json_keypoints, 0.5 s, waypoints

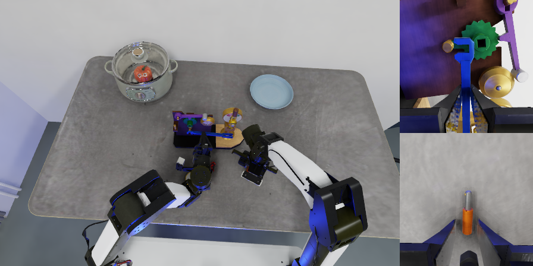R 342 -168 12, 1 0 -100, 44 90 0, 25. L 420 18 114, 100 1 1, -1 -13 99, 10. Camera 67 23 820, 46 1 -89, 5 -100 1
{"right": {"points": [341.0, -167.3, 132.4, 332.3, -187.6, 12.4, 352.1, -147.5, 12.5]}, "left": {"points": [300.3, 16.6, 112.3, 420.2, 16.1, 128.6, 420.5, 19.9, 99.0]}}

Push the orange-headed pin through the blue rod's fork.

{"right": {"points": [341.8, -167.0, 132.3, 338.3, -176.1, 12.3, 347.1, -158.1, 12.3]}, "left": {"points": [300.3, 16.5, 112.4, 420.2, 16.7, 123.7, 420.4, 19.3, 103.9]}}
